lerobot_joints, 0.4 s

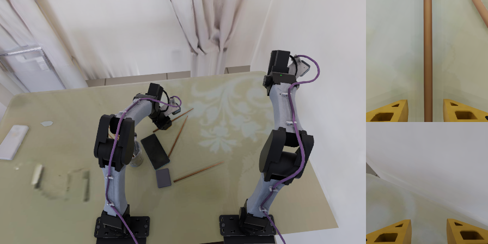R joints -11 109 101 -39 33 31, 473 -418 228, 44 -64 -62, -82 -57 0, 24. L joints -14 124 89 -41 13 40, 439 81 16, 18 -27 -94, -83 -56 0, 24. Camera -93 -16 915, 51 2 -86, -1 -100 -2
{"right_j1.pos": -11.4, "right_j2.pos": 109.4, "right_j3.pos": 100.5, "right_j4.pos": -38.9, "right_j5.pos": 32.9, "right_j6.pos": 30.6, "right_grip.pos": 26, "left_j1.pos": -14.3, "left_j2.pos": 124.0, "left_j3.pos": 89.2, "left_j4.pos": -40.5, "left_j5.pos": 12.6, "left_j6.pos": 39.9, "left_grip.pos": 26}

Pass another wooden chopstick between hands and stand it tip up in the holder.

{"right_j1.pos": -11.4, "right_j2.pos": 109.3, "right_j3.pos": 100.3, "right_j4.pos": -38.6, "right_j5.pos": 33.1, "right_j6.pos": 30.6, "right_grip.pos": 26, "left_j1.pos": -14.2, "left_j2.pos": 124.4, "left_j3.pos": 88.5, "left_j4.pos": -40.4, "left_j5.pos": 12.9, "left_j6.pos": 40.4, "left_grip.pos": 27}
